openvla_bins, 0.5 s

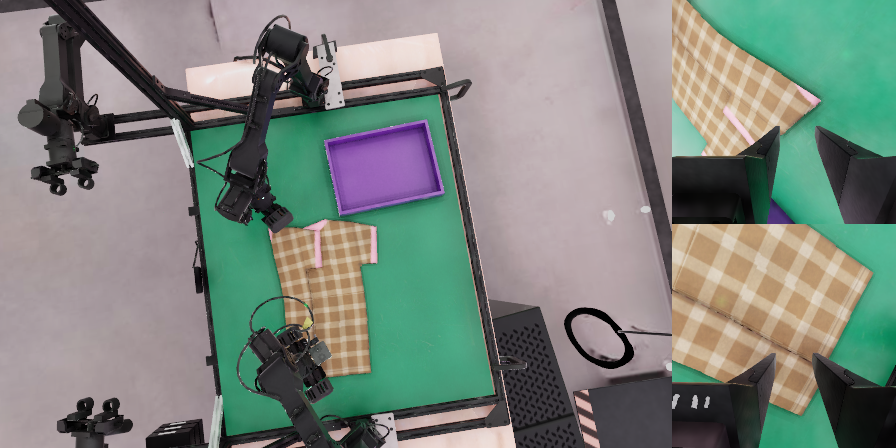R -58 343 1114, 28 11 95, 52 82 -25, 32. L -167 -14 1150, 17 53 83, -64 -58 50, 31. Camera 1214, -1 -12 -99

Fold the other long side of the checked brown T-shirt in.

139 111 131 125 125 102 105 126 127 126 113 116 83 103
